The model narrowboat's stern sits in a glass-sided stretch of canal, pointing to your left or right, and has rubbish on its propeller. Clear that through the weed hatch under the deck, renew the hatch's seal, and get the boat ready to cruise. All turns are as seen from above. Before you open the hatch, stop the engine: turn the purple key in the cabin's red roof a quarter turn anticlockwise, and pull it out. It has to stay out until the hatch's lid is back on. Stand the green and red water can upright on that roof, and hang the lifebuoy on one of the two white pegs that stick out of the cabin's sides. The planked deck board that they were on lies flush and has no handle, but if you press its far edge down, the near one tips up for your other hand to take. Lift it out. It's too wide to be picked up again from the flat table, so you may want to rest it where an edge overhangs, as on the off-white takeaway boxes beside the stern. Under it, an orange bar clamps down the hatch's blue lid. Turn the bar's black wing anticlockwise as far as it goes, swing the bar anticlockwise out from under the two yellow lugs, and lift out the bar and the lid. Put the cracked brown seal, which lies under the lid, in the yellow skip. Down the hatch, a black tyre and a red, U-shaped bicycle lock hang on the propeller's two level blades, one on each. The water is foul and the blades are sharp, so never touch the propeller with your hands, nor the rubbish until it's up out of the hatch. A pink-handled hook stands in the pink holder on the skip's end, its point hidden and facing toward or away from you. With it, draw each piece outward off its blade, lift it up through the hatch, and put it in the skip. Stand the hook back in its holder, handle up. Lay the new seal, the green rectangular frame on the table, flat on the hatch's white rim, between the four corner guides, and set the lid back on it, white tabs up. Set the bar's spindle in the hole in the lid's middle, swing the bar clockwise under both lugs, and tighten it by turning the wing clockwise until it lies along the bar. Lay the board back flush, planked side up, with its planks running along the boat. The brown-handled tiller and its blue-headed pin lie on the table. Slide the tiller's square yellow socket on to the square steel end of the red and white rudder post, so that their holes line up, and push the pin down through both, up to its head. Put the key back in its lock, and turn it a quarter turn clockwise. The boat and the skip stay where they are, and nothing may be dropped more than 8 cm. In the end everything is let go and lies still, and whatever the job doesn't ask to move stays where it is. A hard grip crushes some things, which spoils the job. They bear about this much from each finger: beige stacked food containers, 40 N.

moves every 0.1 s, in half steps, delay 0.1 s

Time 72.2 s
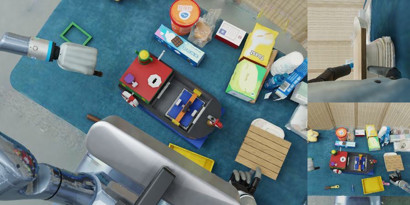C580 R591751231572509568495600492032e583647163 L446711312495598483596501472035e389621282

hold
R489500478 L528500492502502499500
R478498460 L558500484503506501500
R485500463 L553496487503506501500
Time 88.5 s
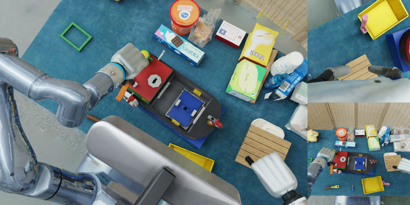C580 R577711232485598490444500583035e574616179 L479698301495593462568531567010e409629294

L431502525489516497494
L440520520491518493494
L445540517493518488494
L450546514494518487494
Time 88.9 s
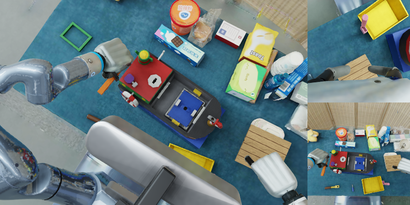C580 R577711232485598490444500583035e574616179 L464704306491591459579531552010e385634284

L462552511498512489494
L472562508501508490494
L474568507504512491494
L483542503503506493494e474528472
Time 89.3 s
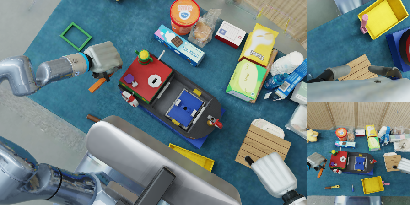C580 R577711232485598490444500583035e574616179 L459715308493592462585526545010e374643276

L486542504504502495494e482532478
L484556508512506497494
L477570504511502498494
L487540501506502499494
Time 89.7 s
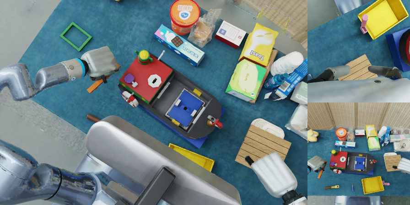C580 R577711232485598490444500583035e574616179 L455726309494594467587521545010e369652271

L486540504502506499494
L482556509502510499494
L476570503499510498494
L490540499498506497494
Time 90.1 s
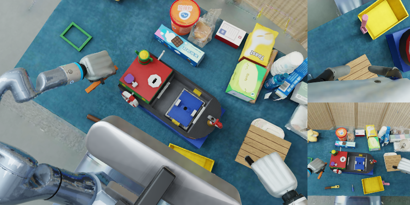C580 R577711232485598490444500583035e574616179 L451736311491595470590521539010e368657268

L490540499498506497494
L483556506501512497494
L477566504497512499494
L493536504499508498494
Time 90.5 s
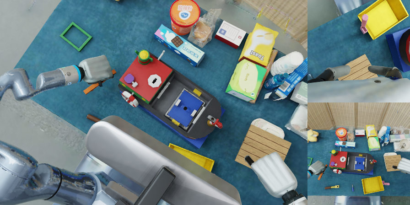C580 R577711232485598490444500583035e574616179 L447748311490595469592520533010e370655271

L499530503
L497538502501504497494
L493542500
L498530501502504499494
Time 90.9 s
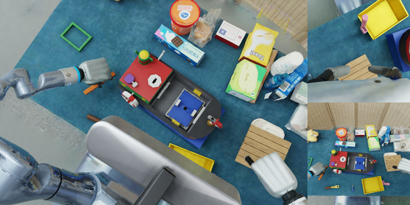C580 R577711232485598490444500583035e574616179 L446755312490595470593520531010e373655275

L500522500
L499520498
L502516499
L502514499
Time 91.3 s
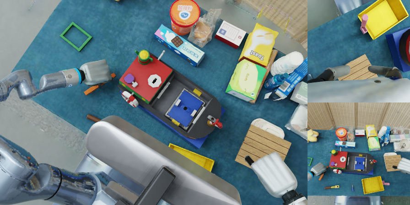C580 R577711232485598490444500583035e574616179 L445759312490595470593519531010e374658276

L502512499
L502510499
L502504499
hold
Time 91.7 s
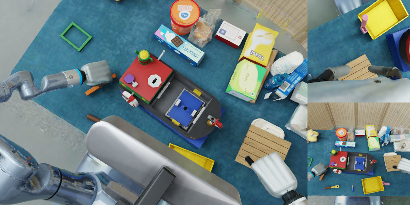C580 R577711232485598490444500583035e574616179 L446761313491595470593519530010e374659277

L497500499498502501514
L497498499498502501512
L498496501500502500524
L500494500500500500519
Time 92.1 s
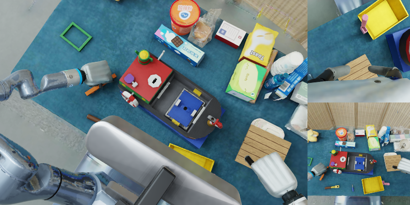C580 R577711232485598490444500583035e574616179 L446760312490595469594519530020e375658277

L498496501500500500511
L498498501500500500505
hold
hold
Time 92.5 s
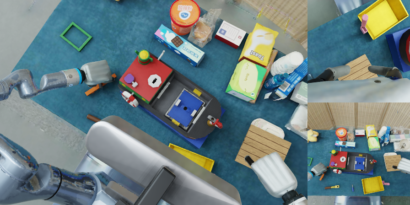C580 R577711232485598490444500583035e574616179 L446760312490595469594519530027e375656278

hold
L500470500
L500440500502502499500
L499410505503510498500
L496396505503516498500
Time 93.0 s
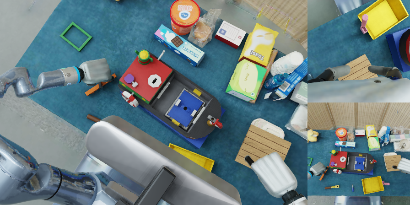C580 R577711232485598490444500583035e574616179 L446749312490595469594518527027e376646278

L501388506507522496500
L504390502507524496500
L520394495507528496500
L536398490507530496500
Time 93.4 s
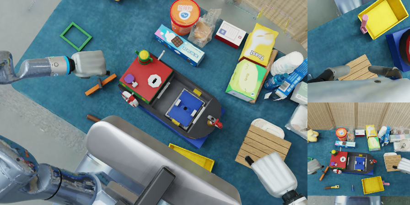C580 R577711232485598490444500583035e574616179 L447727312489596474598514513027e383625278

L551426483507526496500
L557456482505522497500
L563466481503520498500e530482510
L537480492503512498500
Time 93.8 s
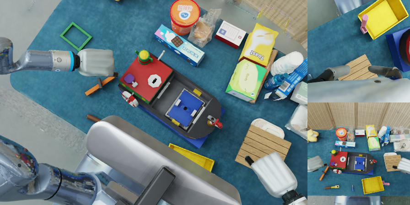C580 R577711232485598490444500583035e574616179 L459715309488597479599512496028e388616278

L539492488501510497500
L555498483502512499500
L572494476502516496500
L545496485502510496500
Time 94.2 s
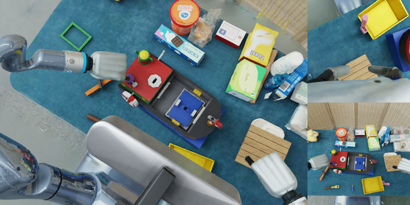C580 R577711232485598490444500583035e574616179 L469713305488598481599510488028e392616281

L543500486502510499500
L558502484502512499500
L571500478502516496500
L544500488502508499500
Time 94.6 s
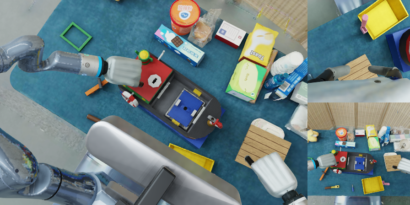C580 R577711232485598490444500583035e574616179 L480713302488598484598509480028e396619285

L543500486502508499500
L560500483503512498500
L573498477502516496500
L545500485501510497500
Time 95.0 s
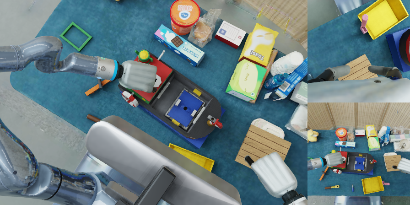C580 R577711232485598490444500583035e574616179 L491713299488598486596507473028e402622290

L540502485502510499500
L556504485503512498500
L572502476502514496500
L542504484502508499500
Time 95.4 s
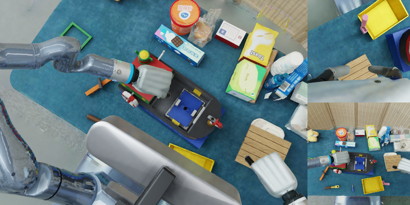C580 R577711232485598490444500583035e574616179 L502713295489599488594506466028e410625294

L541510487502510499500
L555518486502514499500
L568520473502520496500
L541512480501514497500
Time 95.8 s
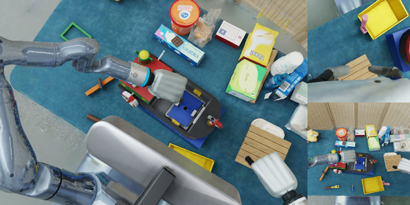C580 R577711232485598490444500583035e574616179 L513716293490599491590505457028e419629297

L527530486501512497500
L527546491503514498500
L526550485502516499500
L522538487501514497500
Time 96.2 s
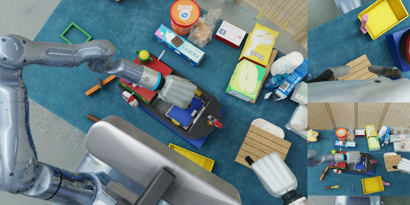C580 R577711232485598490444500583035e574616179 L519723291491599494586505449028e426636299

L511522491499508498500
L503520493
L501522497500504500500
L499524498500506500500e512512500
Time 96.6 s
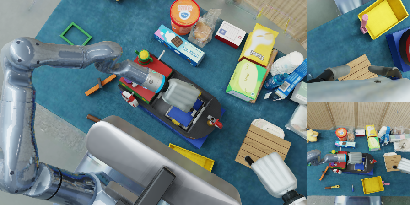C580 R577711232485598490444500583035e574616179 L521728290492599494584504446028e429641299

L497520499
L500516496
L501514497500502500500
L500514500
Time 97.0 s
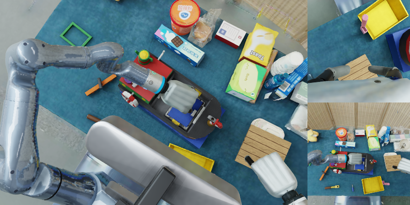C580 R577711232485598490444500583035e574616179 L521731290492600495583504444028e431643300

L497516499500504500500
L496514498
L497508499
hold
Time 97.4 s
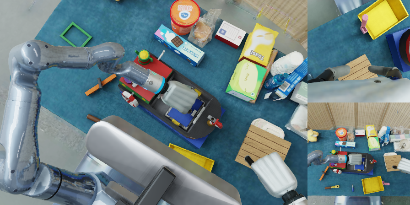C580 R577711232485598490444500583035e574616179 L520733290492600495582504442028e431645300

hold
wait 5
L500512500
L500522500
L499520498
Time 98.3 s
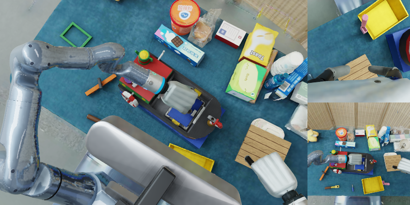C580 R577711232485598490444500583035e574616179 L520736290492600495582504442028e432646300

L499516498500500500496
L500514500
L500514500
L500512500
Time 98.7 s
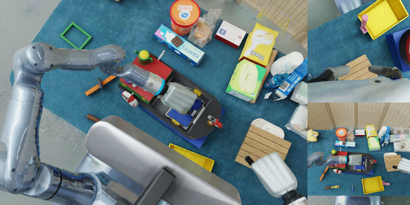C580 R577711232485598490444500583035e574616179 L520739290491600495582504442028e432649300

L500510500
L500508500502500499485
L500508500502500499485
L502504499500500500483
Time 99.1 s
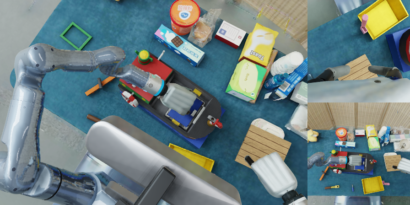C580 R577711232485598490444500583035e574616179 L520741290492600495582504442014e432651300

L503500501500500500489
L503498501500500500495
L502498499500500500495
L502500499500500500495
